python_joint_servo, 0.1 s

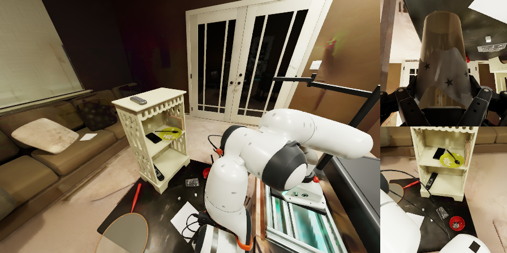R joints 49 71 6 -100 -48 109 -2, 303 200 155, 13 -86 -50, 99 14 1, 80. Camera 255 553 967, 40 -76 -51, -90 -44 -4
arm.servo_j([0.849, 1.238, 0.105, -1.749, -0.833, 1.909, -0.036])
arm.gripper.move(0.080)

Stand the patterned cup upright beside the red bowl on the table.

arm.servo_j([0.848, 1.242, 0.106, -1.737, -0.821, 1.903, -0.045])
